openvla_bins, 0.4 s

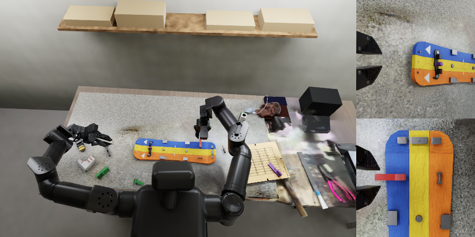R 150 119 1420, 0 59 81, -100 -5 4, 26. L -431 148 1349, 60 34 72, 3 89 -45, 20. Camera 1344, 0 -53 -85

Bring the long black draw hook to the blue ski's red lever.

128 128 128 128 128 128 67 110 132 122 122 125 98 51
